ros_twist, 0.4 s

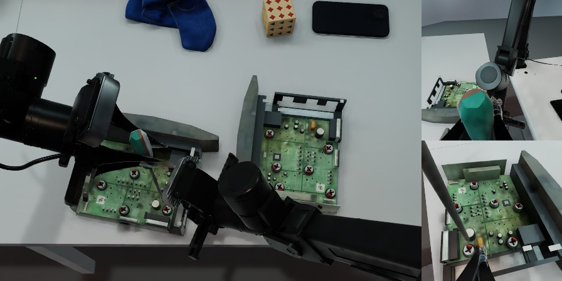R 230 69 64, 33 76 -56, 92 -39 0, 0. L 226 85 288, -17 -94 -30, -99 17 2, 19. Camera 11 -2 847, 38 2 -93, 0 -100 -2

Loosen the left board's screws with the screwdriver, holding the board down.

right_twist: {linear: {x: 0.000, y: 0.001, z: 0.000}, angular: {x: 0.01, y: -0.01, z: 0.00}}
right_gripper: {position: 0.000}
left_twist: {linear: {x: -0.005, y: -0.005, z: -0.002}, angular: {x: 0.00, y: 0.00, z: 0.00}}
left_gripper: {position: 0.000}
